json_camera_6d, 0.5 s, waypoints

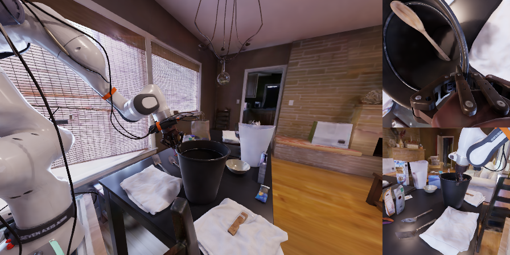R -70 120 641, 37 91 20, -93 37 7, 12. Camera 510, 1 -98 -22
{"arm": {"position": [-0.070, 0.120, 0.641], "rotation": [0.008, 0.216, -0.976, -0.928, 0.366, 0.073], "gripper": 0.012}}

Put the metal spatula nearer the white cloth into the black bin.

{"arm": {"position": [-0.071, 0.122, 0.641], "rotation": [0.009, 0.220, -0.975, -0.931, 0.358, 0.072], "gripper": 0.040}}
